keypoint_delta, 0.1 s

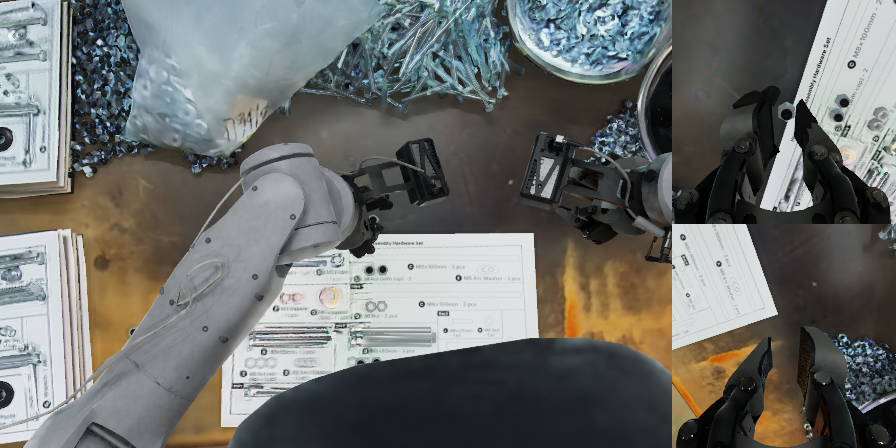R 256 905 189, -40 91 13, 31 0 95, 20. L 43 993 184, 36 93 12, 30 1 -96, 11. Camera 1047, 0 98 18, 100 0 0

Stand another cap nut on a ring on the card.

R500500500501500504498500496 L495496473500500504504501492
